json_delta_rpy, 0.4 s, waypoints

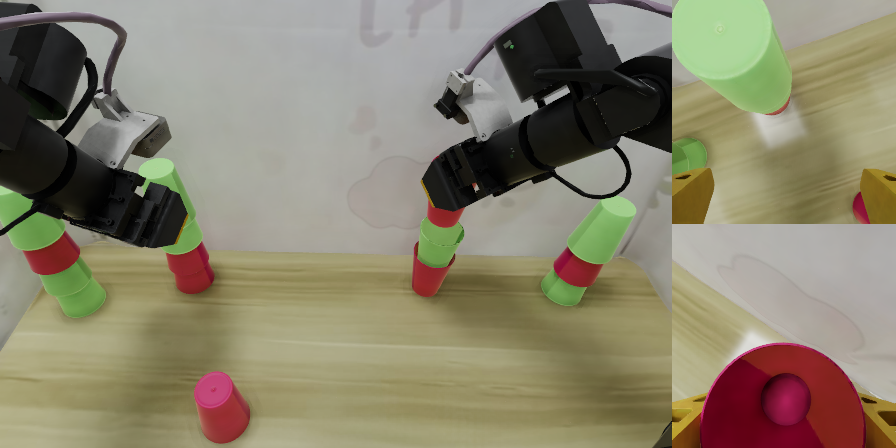R 311 -120 220, 54 32 -78, 51 -86 0, 59. L 264 250 211, 44 -19 -88, -39 -92 0, 74. Camera -84 56 544, 70 -6 -71, -6 -100 2

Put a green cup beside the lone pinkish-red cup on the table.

{"right": {"position": {"x": -0.1, "y": 0.0, "z": 0.2}, "grip": 0.50}, "left": {"position": {"x": 75.2, "y": -3.1, "z": 38.8}, "rotation": {"roll": -0.2, "pitch": -0.4, "yaw": 11.7}, "grip": 0.80}}
